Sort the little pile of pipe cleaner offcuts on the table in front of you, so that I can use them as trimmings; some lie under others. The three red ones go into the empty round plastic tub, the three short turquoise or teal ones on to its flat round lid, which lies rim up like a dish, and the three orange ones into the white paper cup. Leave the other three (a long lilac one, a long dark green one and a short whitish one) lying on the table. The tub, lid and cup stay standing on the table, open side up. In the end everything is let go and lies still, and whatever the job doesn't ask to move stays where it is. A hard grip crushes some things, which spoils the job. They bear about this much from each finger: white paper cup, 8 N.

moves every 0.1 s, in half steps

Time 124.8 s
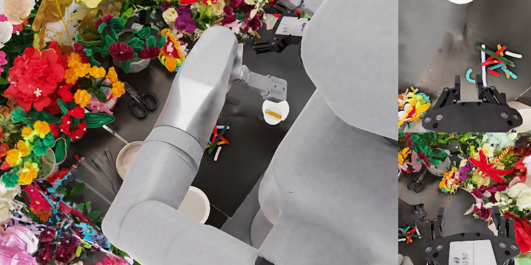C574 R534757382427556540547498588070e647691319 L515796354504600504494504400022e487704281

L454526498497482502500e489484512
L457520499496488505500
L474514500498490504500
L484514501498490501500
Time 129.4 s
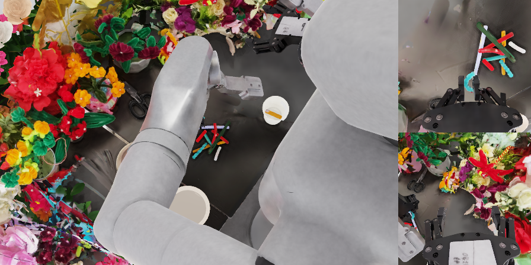C574 R534757382427556540547498588070e647691319 L504803348500600501516501401013e484703279

L491510428
L494510422
L494510422
L494510422
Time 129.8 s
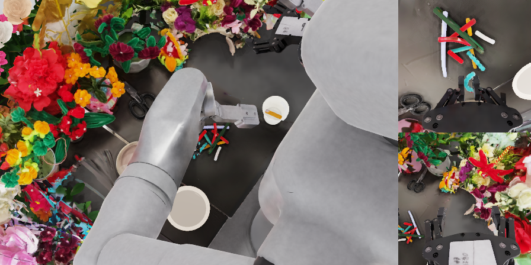C574 R534757382427556540547498588070e647691319 L502804334500600501516501401013e478703267

L495508420e472490444
L495508420e473486446
L491508425498500501490
L493510436
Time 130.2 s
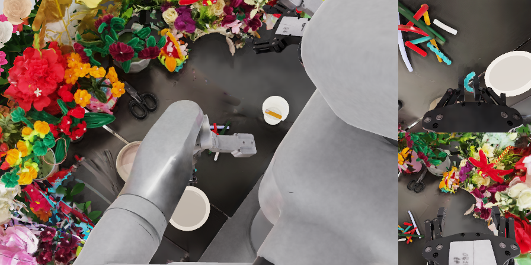C574 R534757382427556540547498588070e647691319 L500806320500600501516501401012e473701256

L499510444
L499508453
L500506462
L502504477
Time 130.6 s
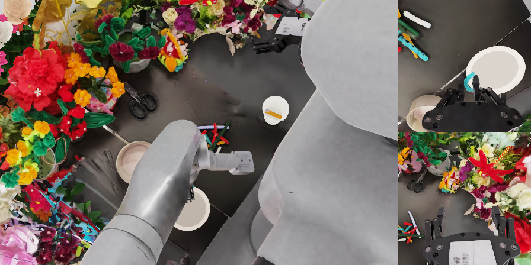C574 R534757382427556540547498588070e647691319 L499807312500600501516501401012e472700250

L504508483
L502512485
L503514482
L501514483
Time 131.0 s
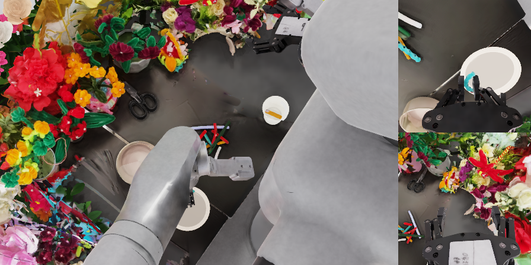C574 R534757382427556540547498588070e647691319 L499808310500600501516501401012e472700248

L500514486
L500514486
L500514486
L501510490498500501514
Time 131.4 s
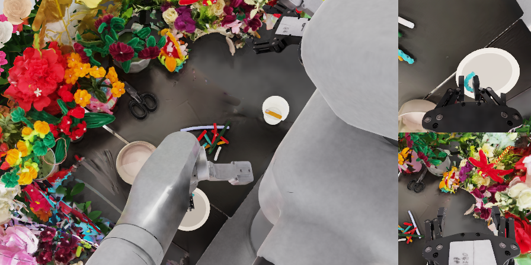C574 R534757382427556540547498588070e647691319 L499810309500600501516501401013e472700247

L502506492498500501510
L504504495500500500508
L505504497
L504502495
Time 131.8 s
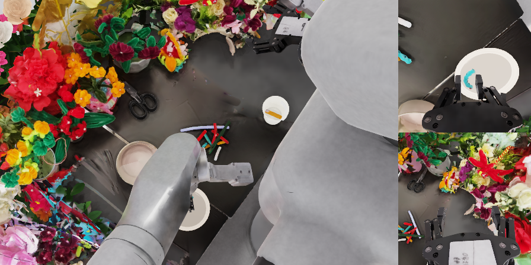C574 R534757382427556540547498588070e647691319 L499810308500600501517501401022e472701247

L502502496
L502502496
hold
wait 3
L503486512500484500500
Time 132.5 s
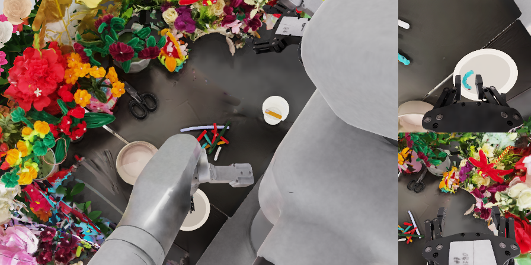C574 R534757382427556540547498588070e647691319 L499810308499600500519500402022e473701247

L506470525500470500500
L513468555502466499500
L516476572502468499500
L514486560502478499500
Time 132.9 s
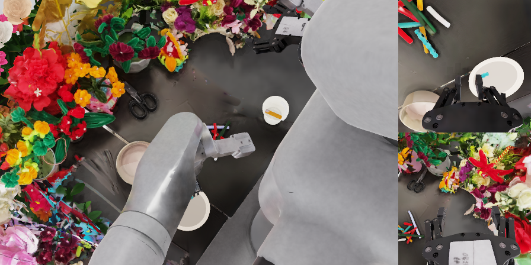C574 R534757382427556540547498588070e647691319 L501806317499600500539500408022e475703252

L513490558502476499492
L513490563500470500492
L513490558502476499494
L513494551501480497500
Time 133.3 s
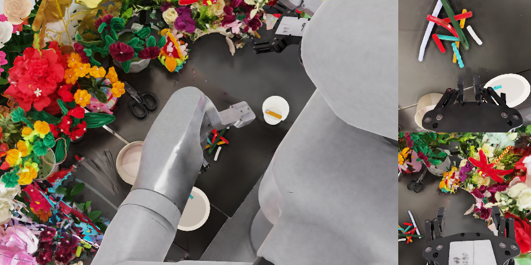C574 R534757382427556540547498588070e647691319 L503804327500600500554500416015e480706259

L509498544499480498500
L511498545500482500500
L508498535500486500500
L508498528502490499500
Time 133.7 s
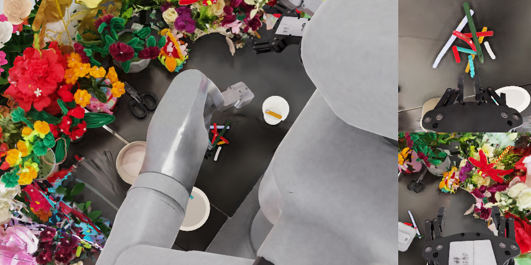C574 R534757382427556540547498588070e647691319 L505804334500600500563500422014e484708265

L503500524502488499500
L504502518500486500500
L503502517500486500500
L506502517500486500500e525514506
